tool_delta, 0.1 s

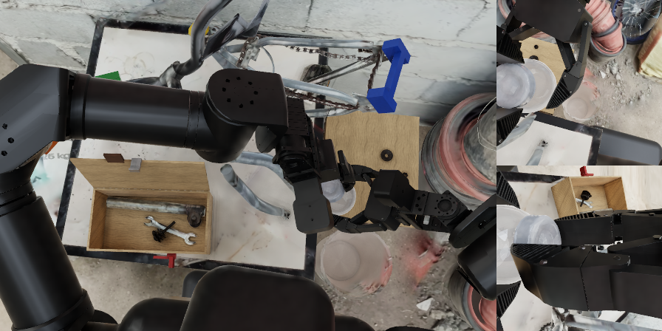R 162 807 119, -72 66 23, 33 4 94, 76. L 152 751 124, 41 90 -17, -91 38 -16, 51. Camera 1051, 0 98 22, 100 0 0

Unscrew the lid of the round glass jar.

R500500500500500500459 L500501500501500487459
